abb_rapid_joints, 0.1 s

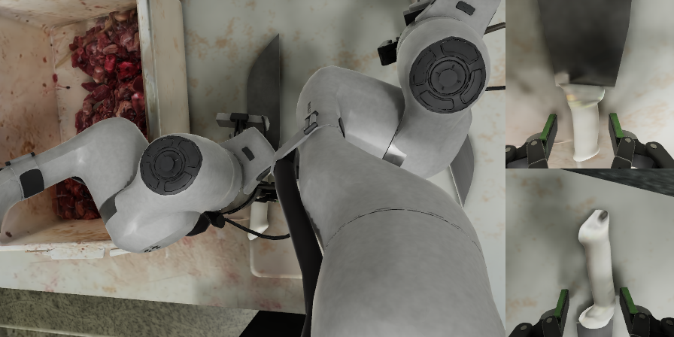R joints 43 60 -17 -104 61 175 -37, 609 -60 20, 30 1 -95, 24 -97 7, 63. L joints -119 -64 133 -136 86 134 -52, 353 218 13, -21 -2 -98, -6 -100 3, 64. Camera 453 -14 841, -6 28 -96, -2 -96 -28
T_ROB_R: MoveAbsJ [42.8,59.6,-16.5,-104.1,60.7,175.1,-36.6], vmax, fine, tool0;
T_ROB_R: g_MoveTo 62.7;
T_ROB_L: MoveAbsJ [-118.9,-63.9,133.2,-135.9,85.6,133.5,-52.4], vmax, fine, tool0;
T_ROB_L: g_MoveTo 63.9;

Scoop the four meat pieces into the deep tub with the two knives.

T_ROB_R: MoveAbsJ [45.7,54.5,-19.9,-108.3,59.3,173.0,-35.1], vmax, fine, tool0;
T_ROB_R: g_MoveTo 63.7;
T_ROB_L: MoveAbsJ [-114.8,-59.2,127.9,-140.2,81.1,132.0,-50.5], vmax, fine, tool0;
T_ROB_L: g_MoveTo 63.5;
